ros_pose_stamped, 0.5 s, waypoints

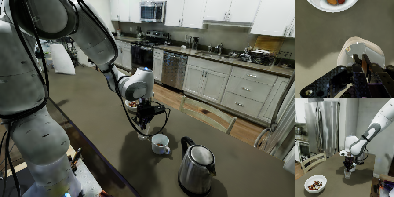R 447 -5 80, -1 0 -100, -95 32 1, 10. Camera -9 -469 641, 63 60 -49, 70 -71 3
pose: {position: {x: 0.4468, y: -0.0048, z: 0.0801}, orientation: {x: 0.584, y: -0.812, z: -0.003, w: 0.002}}
gripper: {position: 0.0102}

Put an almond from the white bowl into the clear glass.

pose: {position: {x: 0.4467, y: -0.0037, z: 0.0615}, orientation: {x: 0.586, y: -0.811, z: -0.003, w: 0.000}}
gripper: {position: 0.0000}
